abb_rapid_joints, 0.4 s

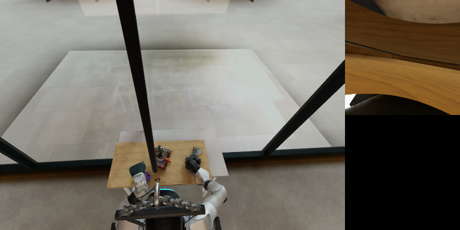R joints -48 -50 102 31 -74 53 -32, 389 -198 99, 85 -36 -39, 32 93 -17, 9, tips -24 72 122, -24 88 121, -58 39 54. L joints -22 25 -39 -24 96 69 -68, 274 116 124, 4 -26 -97, 99 10 1, 67, tips 18 38 127, 19 113 127, 46 35 50. Camera -75 -17 1056, 66 -4 -75, -5 -100 1
T_ROB_R: MoveAbsJ [-47.8,-49.8,101.6,30.6,-73.5,52.9,-32.5], vmax, fine, tool0;
T_ROB_R: g_MoveTo 8.6;
T_ROB_R: Set_thumb [-23.9,71.6,122.3];
T_ROB_R: Set_index [-23.8,87.5,120.5];
T_ROB_R: Set_middle [-57.7,38.8,53.5];
T_ROB_L: MoveAbsJ [-21.6,25.0,-38.8,-24.4,96.2,68.9,-67.9], vmax, fine, tool0;
T_ROB_L: g_MoveTo 67.1;
T_ROB_L: Set_thumb [17.7,37.8,127.5];
T_ROB_L: Set_index [18.7,112.7,126.9];
T_ROB_L: Set_middle [46.4,35.0,50.4];

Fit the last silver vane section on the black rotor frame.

T_ROB_R: MoveAbsJ [-57.3,-62.8,97.5,5.0,-68.8,50.7,-15.6], vmax, fine, tool0;
T_ROB_R: g_MoveTo 0.0;
T_ROB_R: Set_index [-23.9,87.7,120.6];
T_ROB_L: g_MoveTo 73.6;
T_ROB_L: Set_thumb [17.6,38.5,127.5];
T_ROB_L: Set_index [18.5,112.0,126.9];
